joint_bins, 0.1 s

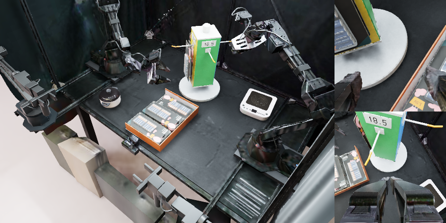R joints -27 -32 14 2 71 -1, 131 -191 355, 23 55 -80, 92 -39 -1, 0. L joints -26 0 39 79 60 -107, 4 73 174, 64 -63 -44, -76 -62 -20, 55. Camera -758 -557 963, 53 44 -73, 64 -77 0

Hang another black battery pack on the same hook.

128 128 128 128 128 128 0 126 129 123 119 126 136 255
